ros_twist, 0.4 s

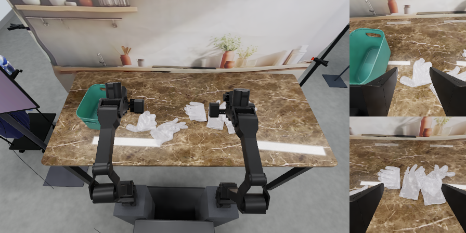R 352 -225 289, 76 -1 -65, 0 -100 2, 86. L 363 242 284, 72 3 -70, 1 -100 -4, 48. Camera -174 15 984, 56 0 -83, 1 -100 1

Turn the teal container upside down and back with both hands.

right_twist: {linear: {x: 0.000, y: 0.000, z: 0.000}, angular: {x: 0.00, y: 0.00, z: 0.00}}
right_gripper: {position: 0.086}
left_twist: {linear: {x: 0.068, y: 0.199, z: -0.076}, angular: {x: 0.18, y: 0.70, z: -0.13}}
left_gripper: {position: 0.052}
